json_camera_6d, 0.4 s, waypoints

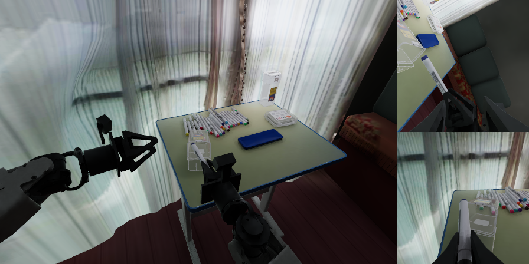R 21 89 535, -38 -54 75, 93 -21 32, 12. L -114 33 483, 85 -24 48, 29 -54 -79, 40. Base. Camera 536, -1 -80 -60
{"right": {"position": [0.021, 0.089, 0.535], "rotation": [0.015, -0.818, -0.575, 0.926, -0.205, 0.316], "gripper": 0.012}, "left": {"position": [-0.114, 0.033, 0.483], "rotation": [-0.445, -0.807, 0.389, 0.291, -0.541, -0.789], "gripper": 0.040}, "base": [0.000, 0.000, 0.000]}

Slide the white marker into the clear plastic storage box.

{"right": {"position": [0.024, 0.095, 0.537], "rotation": [-0.008, -0.837, -0.547, 0.938, -0.196, 0.286], "gripper": 0.000}, "left": {"position": [-0.114, 0.033, 0.482], "rotation": [-0.449, -0.808, 0.382, 0.289, -0.536, -0.793], "gripper": 0.040}, "base": [0.000, 0.000, -0.001]}
